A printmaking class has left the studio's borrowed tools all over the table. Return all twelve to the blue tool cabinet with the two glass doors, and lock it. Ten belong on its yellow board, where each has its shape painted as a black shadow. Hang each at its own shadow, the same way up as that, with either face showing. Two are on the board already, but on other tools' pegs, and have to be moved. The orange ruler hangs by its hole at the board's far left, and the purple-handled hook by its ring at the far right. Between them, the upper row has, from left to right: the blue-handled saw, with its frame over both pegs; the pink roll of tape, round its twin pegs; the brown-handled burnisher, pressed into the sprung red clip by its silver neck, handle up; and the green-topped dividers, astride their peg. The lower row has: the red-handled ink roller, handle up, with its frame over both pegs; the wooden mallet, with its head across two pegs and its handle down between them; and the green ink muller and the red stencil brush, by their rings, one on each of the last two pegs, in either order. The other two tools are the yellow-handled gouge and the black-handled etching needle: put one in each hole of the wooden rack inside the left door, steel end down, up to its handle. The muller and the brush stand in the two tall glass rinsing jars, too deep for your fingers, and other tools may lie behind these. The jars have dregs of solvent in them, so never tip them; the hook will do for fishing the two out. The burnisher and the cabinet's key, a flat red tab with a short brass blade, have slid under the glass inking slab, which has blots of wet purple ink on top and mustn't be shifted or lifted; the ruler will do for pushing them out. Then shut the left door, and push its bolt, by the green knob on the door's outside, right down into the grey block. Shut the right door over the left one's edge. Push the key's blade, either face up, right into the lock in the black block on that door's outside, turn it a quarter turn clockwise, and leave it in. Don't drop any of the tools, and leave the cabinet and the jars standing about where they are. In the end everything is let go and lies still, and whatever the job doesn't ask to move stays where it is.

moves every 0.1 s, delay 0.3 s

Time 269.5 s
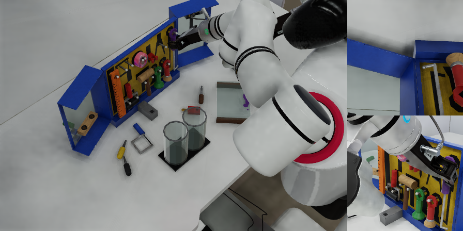C552 R546717483410543488486499599023e654656459 L499719485445569548434500425022e527637401

R503508509529491490500 L505494487495514501500
R503508511530489489500 L504495485493522501500e449490486
R502506511529487488500 L498495480492527503500e442493477
R501504513529486487500 L496496477492530505500
R499502514529485487500e473455534 L493498475493530507500
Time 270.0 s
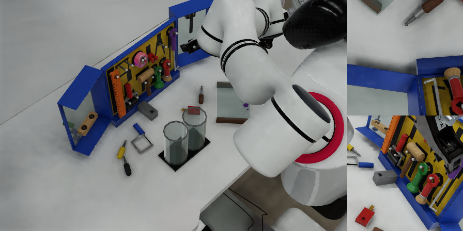C552 R547722485420560499468459586023e654646465 L508716478456572554419494442022e513630399

R496497511526483489500e487491511 L492498476495531508500e453498462
R498495523520493491500e509523489 L494499486498517505500e469510471
R501500521521491488500e522546480 L491502484499515505500
R507510514523486482500e521557479 L499502478498528510500
R508514510526480477500e514558483 L490503473499530513500e469502456
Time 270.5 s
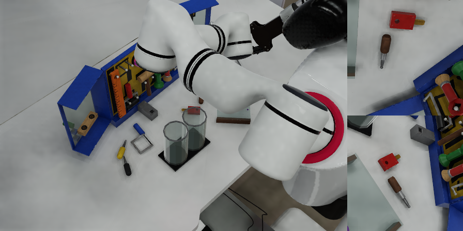C552 R546724488431572509442438552023e641627480 L507714467477574563403480489022e489626384

R508516506526476473500e506559487 L490501475501530514500e471507452
R511520498525472468500e493552493 L489505471502527514500
R516525490522470464500e479542498 L489504471503528517500
R516526484518468463500e463523503 L490504472504528519500
R508518489515470468500e453506506 L490504473505527520500e490510452
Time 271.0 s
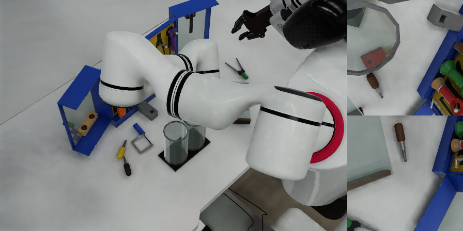C552 R545723499442578525424438520023e635627482 L506715457496572570416459537022e478627368

R497507501511478478500 L490505472505525521500e493516448
R497505505510480481500 L489507469505522520500
R496502503507485487500 L490507470506523521500
R496501501504490491500 L489506471507523523500
R498501501502495495500 L488507470507521525500
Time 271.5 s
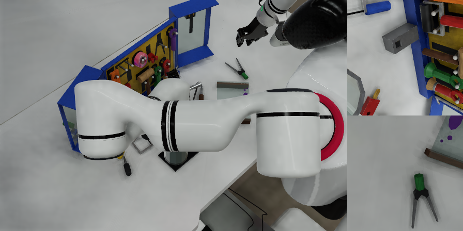C552 R550733498478592532408491461023e618634483 L502717442508565576471429564022e472630344

R497500499 L490508469507521525500
L491508470507520525500
L491511468507518526500
L494511468507517526500
L494512468507515525500
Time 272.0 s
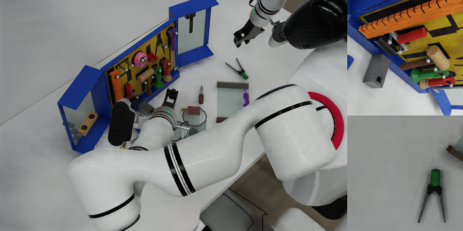C552 R549733499482593533412500453023e611633483 L495717430512557581535421551022e480640320

L496510470507514525500e552531473
L496509472507514525500e546524483
L494507474507513525500
L494506475508512526500
L495505476508511525500
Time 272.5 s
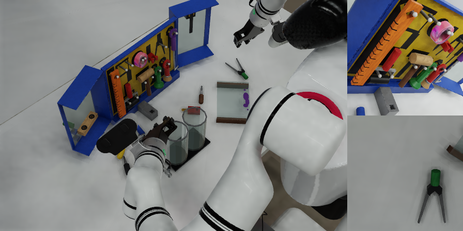C552 R549733498482593533412500453023e611633483 L490721415510551586585450520022e503656301

L495504478507510524500
L497503484505507518500
L498502489504504512500
L499501495502502506500
hold
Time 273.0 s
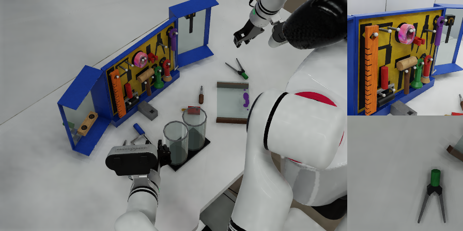C552 R549733498482593533412500453023e611633483 L486723403506543590600495496022e518663299

hold
hold
R503507495
R507513489
R512524481
R513531478
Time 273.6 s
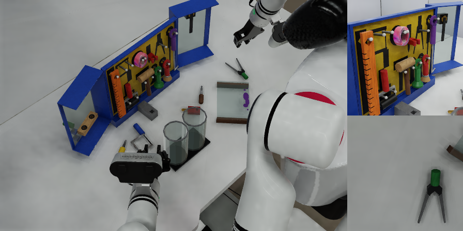C552 R549733498482593533412500453023e611634483 L486724402505542591600500494022e520664299

R511535479
R507534484
R502528493
R500523497
R498518500e503517492
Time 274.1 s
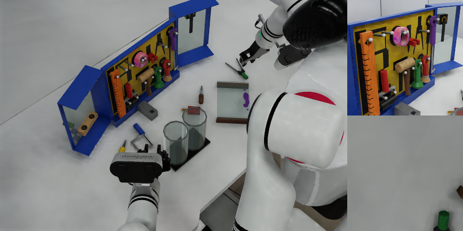C552 R555748490483593534412501453023e612644480 L486724402505542591600500494022e520664299

R499516500e504517492
R500515499499500500495
R499513499499500500495
R499507500
R500503499
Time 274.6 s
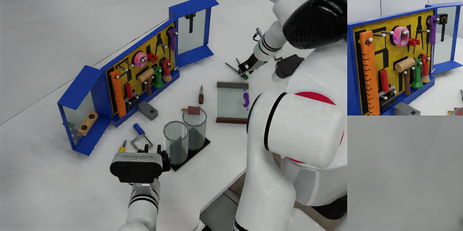C552 R554758490483593533412500453022e612651476 L486724402505542591600500494022e520664299

R500501499500500500481
R500501499500500500481
R501501500500500500490
R501501500500500500490e504504498
R500501500500500500490
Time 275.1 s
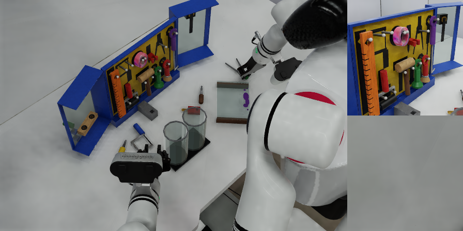C552 R554760490483593533412500453011e612653475 L486724402505542591600500494022e520664299

hold
hold
hold
R501492500
R501483500
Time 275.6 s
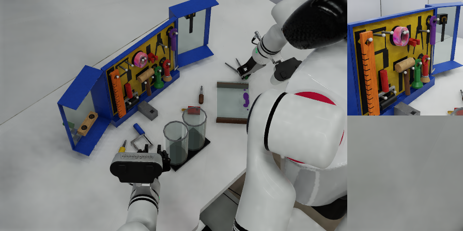C552 R554760490483593533412500453011e613653475 L486724402505542591600500494022e520664299

R498479502500506504490
R495480502501511507490
R493479498500518512490
R489475495499524516490
R486475493498525518490
R482476490497526519490
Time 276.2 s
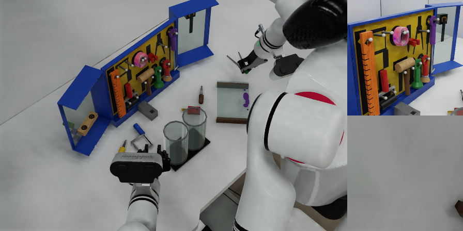C552 R552750489478591536405490469011e615653475 L486724402505542591600500494022e520664299

R481477488495526519490
R479477487495525520490
R478478488494525521490
R477479487493525521490
R477479487493524522490
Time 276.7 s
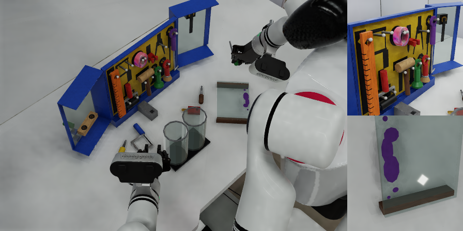C552 R543737485467583544412455518011e619663468 L486724402505542591600500494022e520664299

R476479486492523523490
R476480487491523523490
R475480488491523523490
R475481488489521524490
R476481489489521524490e489509478
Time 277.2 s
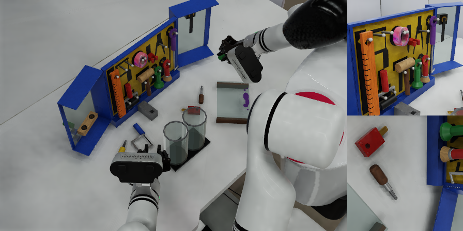C552 R530726479455573551455432558011e616674455 L486724402505542591600500494022e520664299

R476482492489521524490e487506483
R473481491489518524490
R473482492488517525490
R475484494487518525490
R476486497486517525490e486499496
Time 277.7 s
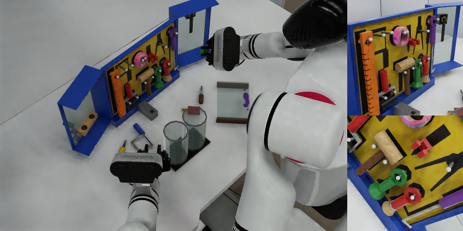C552 R516716474445561557513439578011e610679443 L486724402505542591600500494022e520664299

R474485498486516525490e483494508
R474486502488513524490
R475488504489512523490
R482494506491509517490e489494508
R486495506495505512490
